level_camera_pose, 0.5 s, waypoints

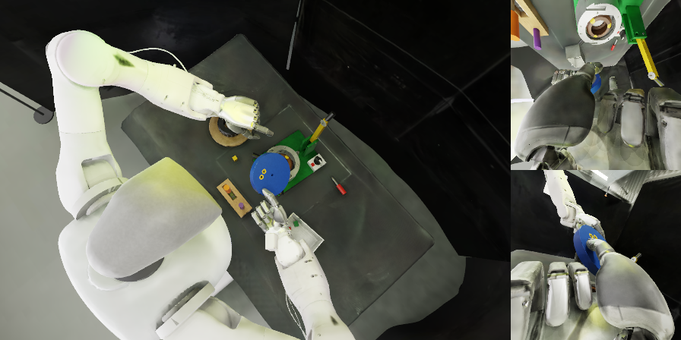R 6 874 153, -43 -57 70, 49 -80 -35, 17, tips -47 -83 196, -44 -107 196, -27 -77 97, -7 -79 92, 11 -87 82. L 7 862 330, 57 81 -14, 82 -58 3, 29, tips -48 74 195, -48 112 195, -27 78 99, -5 79 94, 13 85 84. Camera 1119, -2 97 24, 100 2 0
R501718288457443570549420465017t500500500i500500500m500500500r500500500l500500500 L502715332557581486582442503029t500500500i500500500m500500500r500500500l500500500

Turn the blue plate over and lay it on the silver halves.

R501718290455442568549420465000 L504702331572563472554423466033t500499500i500501500
